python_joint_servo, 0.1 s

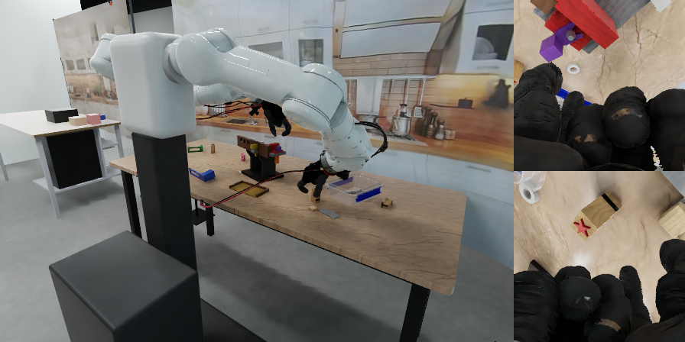R joints -78 -15 45 -81 -113 -23 -57, 340 -353 62, 7 -1 -100, -30 -95 -1, 31, tips -10 -128 194, -12 -172 193, 6 -121 123, 17 -127 123, 27 -118 106. L joints 35 -80 -27 -86 46 1 -56, 454 -140 223, -21 -21 -96, 81 -58 -6, 21, tips -2 120 195, -10 155 199, 3 115 136, 20 117 137, 34 114 113. Camera -528 -766 485, 75 57 -34, 60 -80 0
right.servo_j([-1.368, -0.268, 0.781, -1.406, -1.965, -0.409, -0.989])
right.gripper.move(0.031)
right.move_thumb(-0.010, -0.128, 0.194)
right.move_index(-0.012, -0.172, 0.193)
right.move_middle(0.006, -0.121, 0.123)
right.move_ring(0.017, -0.127, 0.123)
right.move_little(0.027, -0.118, 0.106)
left.servo_j([0.609, -1.388, -0.478, -1.506, 0.798, 0.021, -0.977])
left.gripper.move(0.021)
left.move_thumb(-0.002, 0.120, 0.195)
left.move_index(-0.010, 0.155, 0.199)
left.move_middle(0.003, 0.115, 0.136)
left.move_ring(0.020, 0.117, 0.137)
left.move_little(0.034, 0.114, 0.113)

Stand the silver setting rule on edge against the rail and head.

right.servo_j([-1.356, -0.273, 0.780, -1.383, -1.965, -0.444, -1.001])
right.gripper.move(0.034)
right.move_index(-0.012, -0.171, 0.193)
left.gripper.move(0.023)
left.move_index(-0.009, 0.154, 0.198)
left.move_little(0.033, 0.114, 0.113)
